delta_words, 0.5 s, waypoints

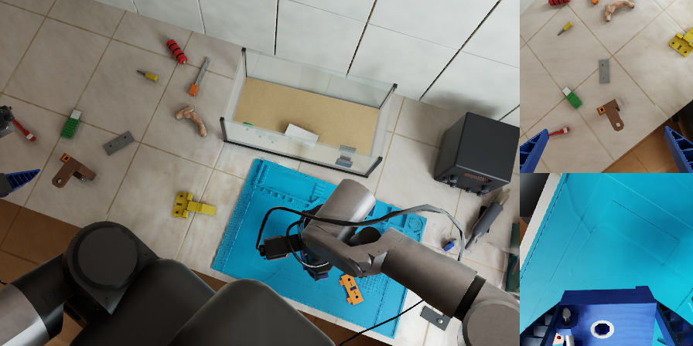R 105 972 97, -9 99 -7, -18 5 98, 78. L -418 715 248, 30 88 38, 52 19 -84, 102. Camera 1055, 0 96 27, 100 0 0

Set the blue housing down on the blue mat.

R right 42 up 20 near 9 tipnear 5 cw 40 close 41 L right 0 tipaway 0
